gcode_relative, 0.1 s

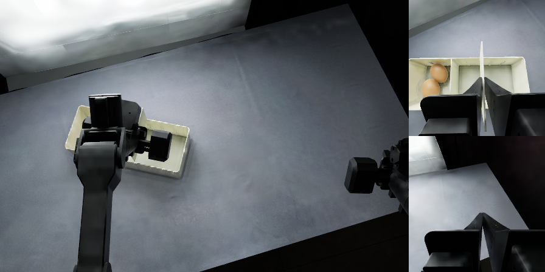R 337 -353 274, 71 -22 -67, -29 -96 1, 0. L 559 100 135, 46 -24 -86, -45 -89 0, 1. Camera 225 29 974, 32 -9 -94, -26 -97 0

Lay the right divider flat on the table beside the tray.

T2 G91 G1 X0.3 Y0.6 Z4.4 A-0.1 B-0.5 C0.2 S0.0
